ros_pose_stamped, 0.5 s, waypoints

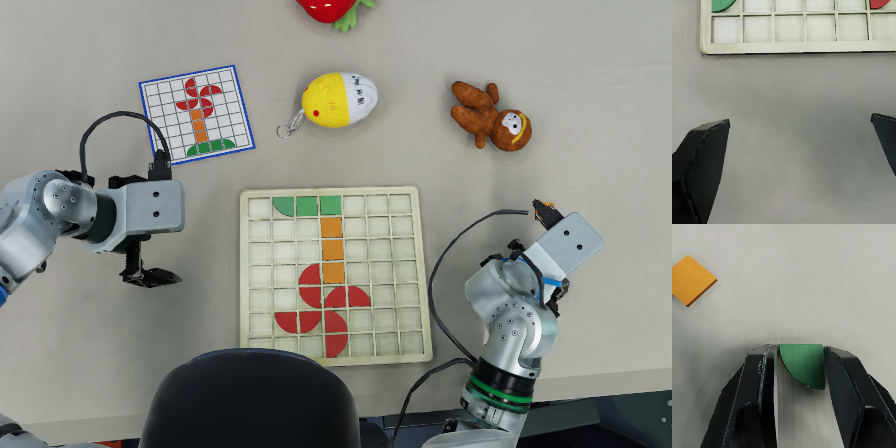R 225 -350 11, 28 -64 -71, -86 -49 11, 29. L 286 91 66, 2 -57 -82, -100 3 -5, 81. Camera 1 1 850, 34 -11 -93, -11 -99 7
right_pose: {position: {x: 0.2252, y: -0.3498, z: 0.0113}, orientation: {x: 0.810, y: -0.448, z: 0.299, w: 0.232}}
right_gripper: {position: 0.0294}
left_pose: {position: {x: 0.2859, y: 0.0908, z: 0.0662}, orientation: {x: 0.659, y: -0.691, z: 0.223, w: 0.199}}
left_gripper: {position: 0.0814}

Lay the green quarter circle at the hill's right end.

right_pose: {position: {x: 0.2252, y: -0.3498, z: 0.0153}, orientation: {x: 0.811, y: -0.448, z: 0.299, w: 0.230}}
right_gripper: {position: 0.0200}
left_pose: {position: {x: 0.2862, y: 0.0906, z: 0.0658}, orientation: {x: 0.657, y: -0.692, z: 0.222, w: 0.200}}
left_gripper: {position: 0.0817}
